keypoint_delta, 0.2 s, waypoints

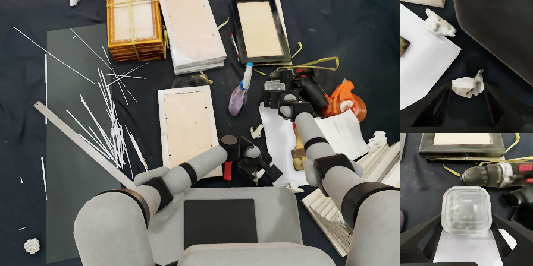R 331 913 496, -6 75 66, 100 0 9, 86. L 235 927 176, 32 87 -37, -75 0 -66, 64. Camera 942, 2 94 34, 100 -3 0

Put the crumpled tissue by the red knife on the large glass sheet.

R501497502542501505460500497 L500500500508500507492500493
